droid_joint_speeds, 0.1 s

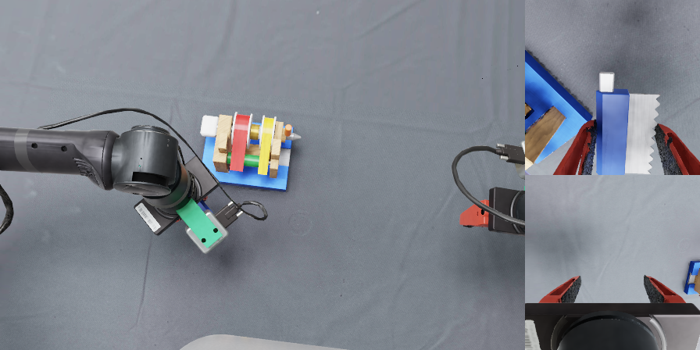R joints 38 122 -46 -2 -80 77, 333 -247 186, 1 18 -98, 2 98 18, 80. L joints -23 143 -55 19 85 46, 342 163 91, -2 -8 -100, -71 70 -4, 40. Camera 206 41 921, 22 2 -97, 9 -100 0

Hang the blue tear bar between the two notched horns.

[0.00, 0.00, 0.00, 0.00, 0.00, 0.00, 0.18, -0.04, 0.12, -0.07, -0.01, -0.02, -0.57, 1.00]
